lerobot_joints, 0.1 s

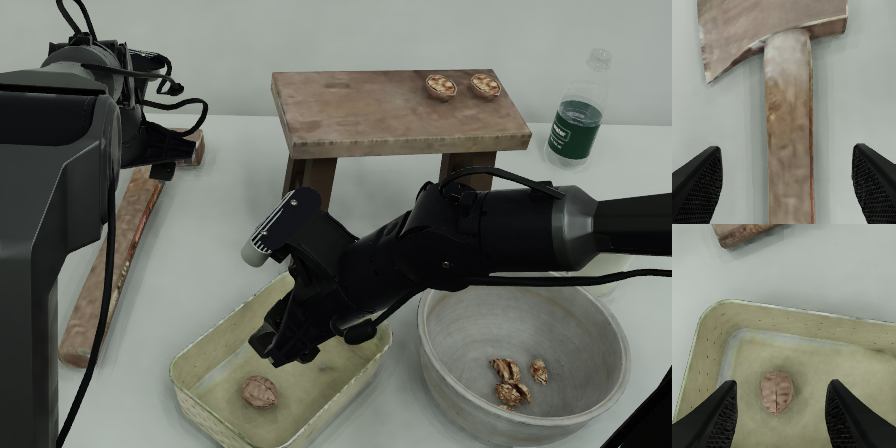R joints 59 117 -82 -6 29 10, 268 129 120, 32 44 -84, 81 -59 0, 45. L joints -3 121 -87 -8 30 15, 522 270 90, 50 -10 -86, -21 -98 0, 67. Camera -234 214 718, 72 -17 -68, -12 -98 13
{"right_j1.pos": 59.3, "right_j2.pos": 116.9, "right_j3.pos": -82.3, "right_j4.pos": -6.2, "right_j5.pos": 28.6, "right_j6.pos": 9.9, "right_grip.pos": 45, "left_j1.pos": -2.9, "left_j2.pos": 120.6, "left_j3.pos": -87.5, "left_j4.pos": -7.9, "left_j5.pos": 29.9, "left_j6.pos": 15.5, "left_grip.pos": 68}

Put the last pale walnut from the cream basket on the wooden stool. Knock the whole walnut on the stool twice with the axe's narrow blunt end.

{"right_j1.pos": 59.9, "right_j2.pos": 118.7, "right_j3.pos": -80.1, "right_j4.pos": -7.3, "right_j5.pos": 24.5, "right_j6.pos": 11.6, "right_grip.pos": 46, "left_j1.pos": -2.6, "left_j2.pos": 120.5, "left_j3.pos": -87.6, "left_j4.pos": -8.8, "left_j5.pos": 29.5, "left_j6.pos": 16.1, "left_grip.pos": 68}
